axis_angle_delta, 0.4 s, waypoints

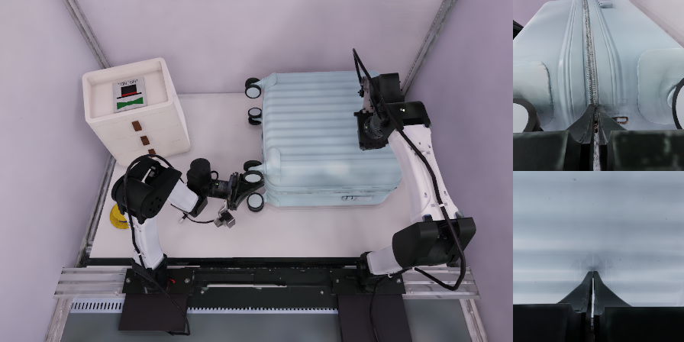R 313 -291 265, 53 -3 -85, 6 -100 7, 0. L 265 4 126, -16 -99 -6, 0 6 -100, 0. Camera -198 -24 971, 52 4 -85, 1 -100 -4

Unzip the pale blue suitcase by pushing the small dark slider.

right position: -1.2 1.0 -2.6; rotation: 0.31 0.93 0.21 7.0
left position: 2.7 0.0 0.1; rotation: -0.48 -0.77 -0.43 0.8
